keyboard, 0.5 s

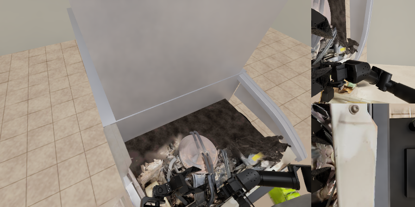R 437 1168 151, 1 100 0, -90 1 -44, 47. L 245 835 182, 94 17 31, 31 0 -95, 59. Camera 1758, 0 78 62, 100 0 0

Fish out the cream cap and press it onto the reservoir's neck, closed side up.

R> f5
